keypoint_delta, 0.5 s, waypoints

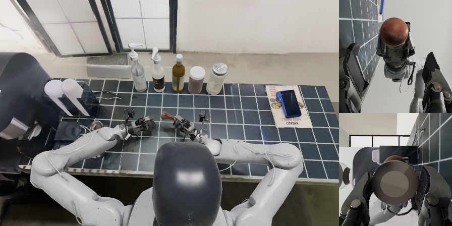R 28 938 460, -70 1 72, 2 100 1, 56. L -92 938 451, 92 0 38, 0 -100 0, 72. Camera 1070, -1 89 47, 100 1 0

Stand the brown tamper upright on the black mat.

R497503497501535500497455500 L535501511497494508497503509
